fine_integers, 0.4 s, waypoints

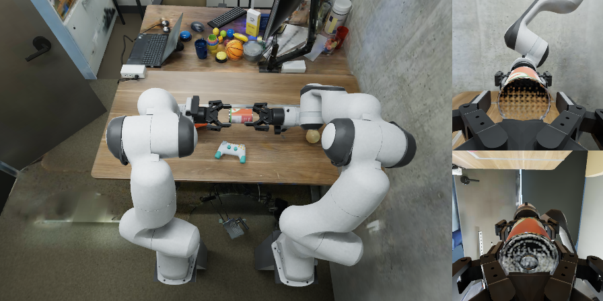R 504 -43 271, -1 100 1, -100 -1 -2, 63. L 504 32 275, -2 -100 2, -100 2 -3, 85. Camera -125 44 1156, 46 0 -89, 1 -100 1
50430,-4330,27067,-12198,11863,12036,6264,50426,3198,27499,11652,-12234,12315,8494

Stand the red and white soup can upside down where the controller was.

50440,-4326,27027,-12197,11866,12035,2253,50459,658,27239,12004,-12233,12263,8493
